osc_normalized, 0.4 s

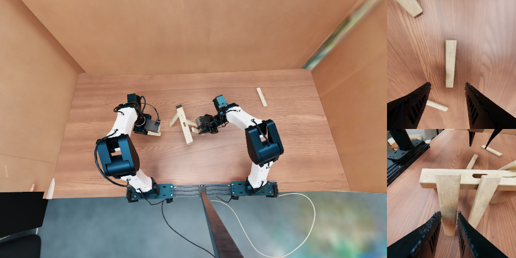R 306 -1 88, -19 76 -63, 97 26 1, 24. L 332 298 80, 2 0 -100, -98 18 -1, 56. Camera 28 25 917, 33 1 -94, -3 -100 -2

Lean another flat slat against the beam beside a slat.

[-0.007, 0.048, -0.047, 0.000, 0.000, 0.000, 1.00, 0.008, 0.005, -0.201, 0.007, 0.002, -0.007, -0.31]
